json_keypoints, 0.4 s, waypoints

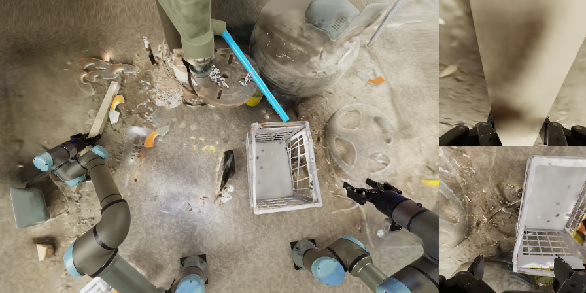R 377 -359 435, 49 2 -87, -3 100 0, 87. L 789 814 24, 60 -23 -77, 36 93 0, 50. Camera 425 181 1113, 20 -8 -98, -11 -99 6
{"right": {"points": [317.5, -361.6, 539.8, 378.5, -413.1, 435.3, 375.1, -305.8, 435.6]}, "left": {"points": [716.9, 841.2, 115.9, 801.1, 846.6, 23.7, 776.2, 781.4, 23.6]}}

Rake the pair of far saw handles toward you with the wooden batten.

{"right": {"points": [317.5, -361.6, 539.8, 378.5, -413.1, 435.3, 375.1, -305.7, 435.6]}, "left": {"points": [699.2, 825.9, 118.7, 775.2, 807.3, 26.6, 763.1, 780.9, 26.6]}}
